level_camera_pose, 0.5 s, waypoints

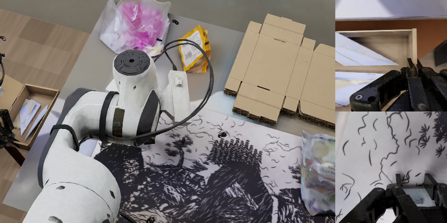R -44 944 406, 7 100 1, 10 0 -99, 38. L -420 991 390, 52 84 -17, -32 0 -95, 5. Camera 960, 0 90 44, 100 0 0
R489736352507600501510500401038 L395748348552584483468500405005

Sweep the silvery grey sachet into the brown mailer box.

R468736351507600499489500401038 L395748348552584483468500405000
